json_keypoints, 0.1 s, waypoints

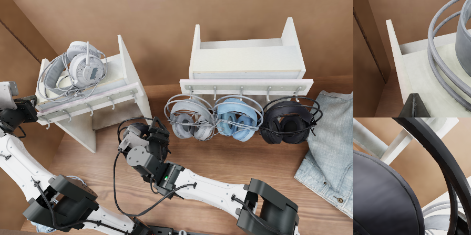R 323 211 288, 96 25 -12, 26 -69 67, 68. L 349 586 423, 94 10 -31, 9 -99 -7, 0. Camera -9 -15 859, 53 20 -82, 11 -98 -17
{"right": {"points": [208.2, 181.2, 301.9, 311.8, 241.9, 258.0, 335.1, 180.8, 317.1]}, "left": {"points": [235.3, 573.5, 460.4, 349.4, 576.1, 422.0, 347.7, 596.0, 423.4]}}

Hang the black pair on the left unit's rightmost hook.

{"right": {"points": [228.7, 188.5, 308.8, 339.8, 231.7, 281.4, 350.6, 197.6, 312.3]}, "left": {"points": [239.3, 578.9, 443.6, 352.3, 576.4, 402.1, 351.1, 596.4, 402.2]}}
